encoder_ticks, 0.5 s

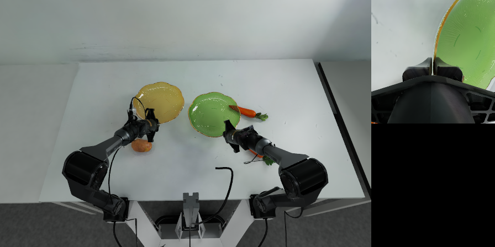R joints 22 85 -34 -4 13 95, 297 -174 74, 49 20 -85, 79 31 53, 4. L joints -23 92 -48 -1 16 -107, 349 142 93, 52 -22 -83, -84 5 -54, 6. Camera -138 2 988, 48 1 -88, -2 -100 -2
2303,3013,1656,2001,2191,3128,4,1781,3094,1501,2039,2229,826,6

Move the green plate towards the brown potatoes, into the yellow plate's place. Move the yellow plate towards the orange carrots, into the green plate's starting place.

2302,3000,1643,2005,2202,3114,0,1940,2913,1488,2048,2412,826,0
